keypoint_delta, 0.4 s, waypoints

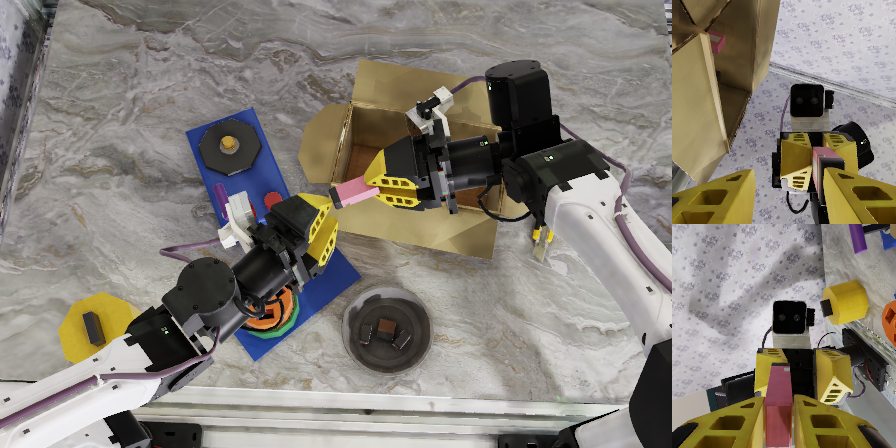R 30 672 301, -97 20 -10, 22 95 -22, 13. L -29 701 271, 70 8 71, -17 -95 27, 33. Camera 935, -2 94 35, 100 2 0

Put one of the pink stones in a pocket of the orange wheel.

R498501499502512492497487498 L502495502499501498499492502
